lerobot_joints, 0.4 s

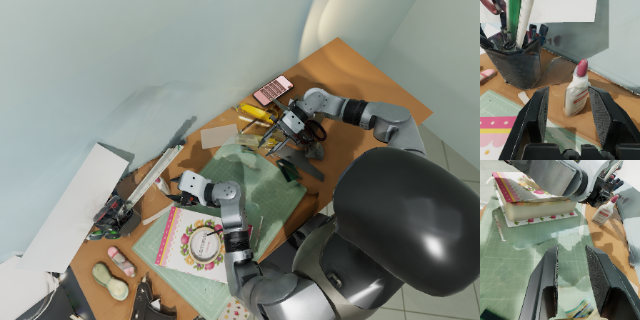R joints -53 -59 58 21 49 -29 64, 276 -62 162, -3 93 -36, 95 13 28, 23. L joints -28 13 -23 2 -34 14 73, 363 185 112, 73 62 -29, 65 -76 0, 36. Camera 91 166 770, 31 -24 -92, -62 -78 0
{"right_j1.pos": -53.0, "right_j2.pos": -58.8, "right_j3.pos": 58.1, "right_j4.pos": 21.2, "right_j5.pos": 48.6, "right_j6.pos": -29.1, "right_j7.pos": 63.9, "right_grip.pos": 28, "left_j1.pos": -28.1, "left_j2.pos": 13.3, "left_j3.pos": -23.2, "left_j4.pos": 1.7, "left_j5.pos": -34.2, "left_j6.pos": 13.8, "left_j7.pos": 73.4, "left_grip.pos": 44}

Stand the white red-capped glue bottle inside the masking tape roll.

{"right_j1.pos": -51.0, "right_j2.pos": -57.7, "right_j3.pos": 56.0, "right_j4.pos": 28.4, "right_j5.pos": 58.2, "right_j6.pos": -28.7, "right_j7.pos": 71.2, "right_grip.pos": 28, "left_j1.pos": -32.9, "left_j2.pos": 9.0, "left_j3.pos": -24.2, "left_j4.pos": 11.7, "left_j5.pos": -30.0, "left_j6.pos": 9.6, "left_j7.pos": 74.4, "left_grip.pos": 43}
